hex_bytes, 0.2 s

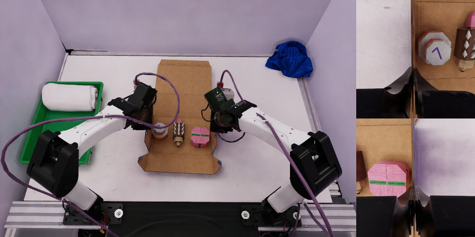R 140 853 477, -5 86 51, 100 8 -5, 2. L -121 851 485, 9 86 50, 100 -8 -5, 3. Camera 943, 0 85 52, 100 0 0

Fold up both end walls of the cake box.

7FB7B380675780079CFFF7F88588068A980F860FFF
